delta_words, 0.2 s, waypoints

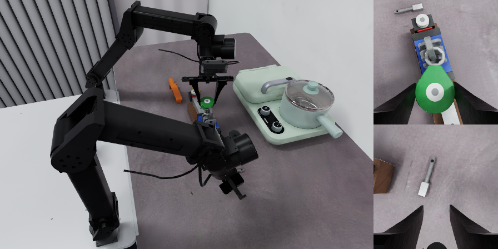R 106 618 404, 26 90 36, 50 20 -84, 34. L 66 564 667, 0 87 -49, -100 0 0, 50. Camera 687, -1 71 70, 100 1 0

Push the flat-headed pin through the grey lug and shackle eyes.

R right 4 down 18 tipnear 6 ccw 4 tipright 11 open 1 L down 1 cw 1 close 11
